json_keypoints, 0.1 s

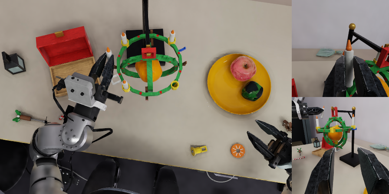R 258 -242 212, 44 86 26, 89 -46 -1, 30. L 331 101 291, 99 -16 5, -16 -98 14, 10. Camera 136 -17 828, 23 5 -97, 19 -98 0
{"right": {"points": [204.8, -345.4, 180.4, 235.9, -231.1, 212.0, 280.1, -253.8, 211.7]}, "left": {"points": [212.4, 120.2, 284.2, 328.3, 86.6, 292.5, 333.2, 115.8, 288.5]}}

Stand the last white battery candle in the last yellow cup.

{"right": {"points": [204.9, -345.2, 180.3, 235.9, -231.0, 212.1, 280.0, -253.6, 211.7]}, "left": {"points": [203.5, 80.0, 286.2, 318.0, 53.5, 312.3, 321.3, 73.1, 310.3]}}
